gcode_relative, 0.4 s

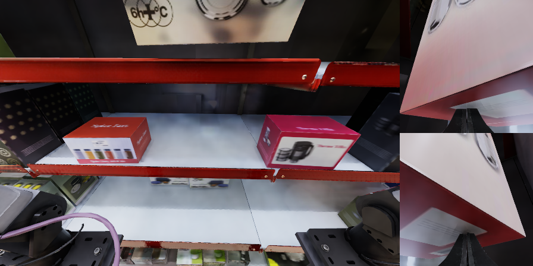R 213 -130 858, 42 88 -22, 47 0 88, 0. L 215 137 847, 41 -88 -24, -50 0 -87, 0. Camera -94 29 691, 85 -1 -53, -1 -100 1

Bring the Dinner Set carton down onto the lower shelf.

T1 G91 G1 X-35.5 Y-1.4 Z-3.5 A-0.9 B4.0 C-4.3 S0.0
T2 G91 G1 X-37.5 Y1.8 Z-2.6 A1.2 B3.9 C3.9 S0.0
